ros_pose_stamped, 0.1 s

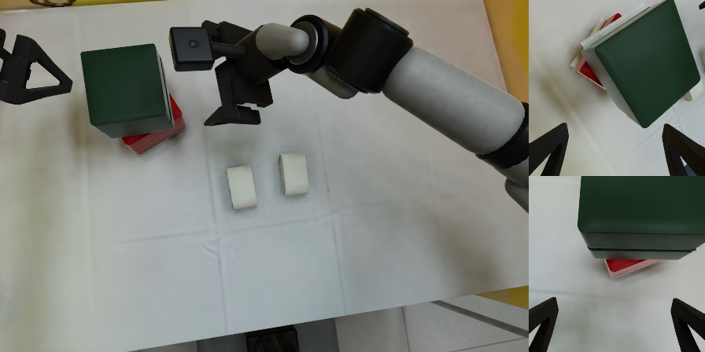R 454 120 146, -5 63 -78, 100 8 0, 89. L 463 314 202, 5 -47 -88, -44 -80 40, 72. Camera 262 121 627, 12 -14 -98, -12 -98 13
right_pose: {position: {x: 0.4538, y: 0.1197, z: 0.1458}, orientation: {x: -0.638, y: -0.693, z: -0.226, w: 0.245}}
right_gripper: {position: 0.0894}
left_pose: {position: {x: 0.4631, y: 0.3142, z: 0.2025}, orientation: {x: 0.946, y: -0.213, z: 0.077, w: 0.231}}
left_gripper: {position: 0.0715}

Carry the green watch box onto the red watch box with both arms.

right_pose: {position: {x: 0.4518, y: 0.1178, z: 0.1427}, orientation: {x: -0.643, y: -0.692, z: -0.223, w: 0.242}}
right_gripper: {position: 0.0895}
left_pose: {position: {x: 0.4606, y: 0.3176, z: 0.2098}, orientation: {x: 0.947, y: -0.212, z: 0.074, w: 0.231}}
left_gripper: {position: 0.0897}
